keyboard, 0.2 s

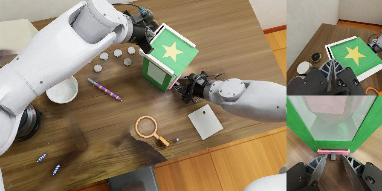R 172 855 300, -57 70 43, 60 1 80, 37. L 53 644 383, 58 74 35, 51 1 -86, 0. Camera 870, 4 96 28, 100 -4 0

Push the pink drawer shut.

R> a4 w2 x1
